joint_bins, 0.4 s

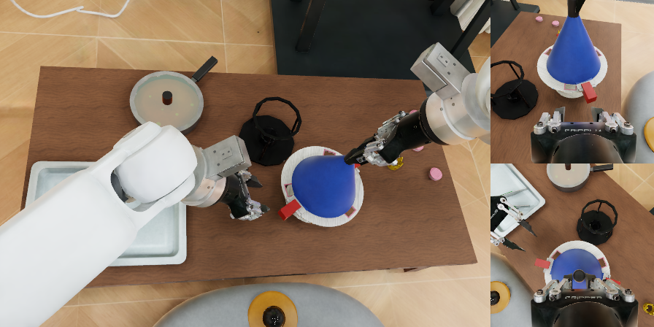R joints 62 52 -114 114 119 -38 7, 430 -126 477, 17 22 -96, 73 -68 -3, 21. L joints 32 -41 24 -109 -23 41 43, 392 19 379, 12 -64 -76, -98 -19 1, 45. Camera 158 198 1068, 39 -20 -90, -10 -98 18

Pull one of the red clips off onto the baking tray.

138 142 111 141 185 161 167 0 33 107 226 160 88 128 130 112
